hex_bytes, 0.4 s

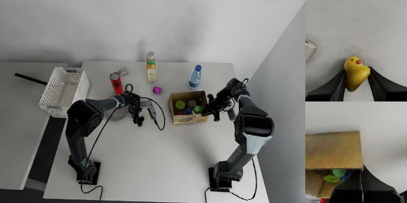R 257 847 442, -43 90 -5, 7 -3 -100, 3. L -81 919 450, 13 99 4, 32 0 -95, 41. Camera 939, -1 85 52, 100 1 0

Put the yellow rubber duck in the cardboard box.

80E7E680381D8127F5FFF7FD8137F97FB7E980BFFF
